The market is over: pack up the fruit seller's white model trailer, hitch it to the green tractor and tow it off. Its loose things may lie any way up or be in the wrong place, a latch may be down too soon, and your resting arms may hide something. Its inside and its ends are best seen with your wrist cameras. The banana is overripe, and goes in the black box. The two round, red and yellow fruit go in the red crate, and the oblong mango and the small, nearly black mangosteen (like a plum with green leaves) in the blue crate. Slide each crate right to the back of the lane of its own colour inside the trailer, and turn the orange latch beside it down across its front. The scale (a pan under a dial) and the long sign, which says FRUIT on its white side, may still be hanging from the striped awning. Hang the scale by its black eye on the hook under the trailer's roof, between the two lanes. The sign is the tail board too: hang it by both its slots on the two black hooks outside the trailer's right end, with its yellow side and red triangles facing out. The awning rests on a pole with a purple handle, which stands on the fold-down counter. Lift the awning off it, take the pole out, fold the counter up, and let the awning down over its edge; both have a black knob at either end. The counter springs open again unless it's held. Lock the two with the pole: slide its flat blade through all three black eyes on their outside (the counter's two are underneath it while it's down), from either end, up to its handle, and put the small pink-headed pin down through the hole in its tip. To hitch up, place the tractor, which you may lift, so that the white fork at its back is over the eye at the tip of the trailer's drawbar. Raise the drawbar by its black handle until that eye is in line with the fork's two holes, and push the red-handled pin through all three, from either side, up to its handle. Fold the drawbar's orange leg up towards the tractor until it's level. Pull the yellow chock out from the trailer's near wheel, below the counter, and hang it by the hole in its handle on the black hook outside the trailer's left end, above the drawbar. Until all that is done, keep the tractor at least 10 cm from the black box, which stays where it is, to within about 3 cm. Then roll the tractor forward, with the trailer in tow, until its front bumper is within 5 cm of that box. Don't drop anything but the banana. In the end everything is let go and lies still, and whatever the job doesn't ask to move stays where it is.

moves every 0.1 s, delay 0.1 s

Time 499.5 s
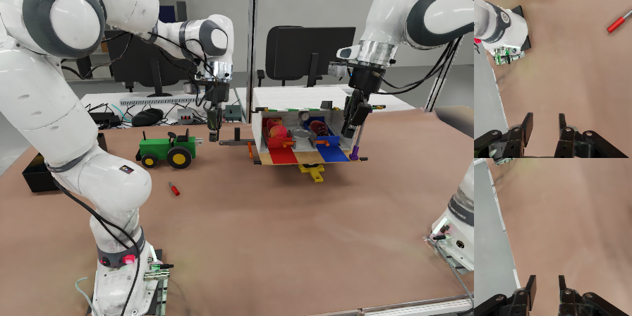C533 R574588408481596481523523594028e700518376 L484604439500590456506544589033e422512373

R481507464481537504506 L526474515467479480506
R481507468480538503500 L527474522467479480500
R481507474480538502500 L528475529468477480506
R481507480481538501500 L528475534469476480500
R482507486481538501500e501510479 L528476539470475481505
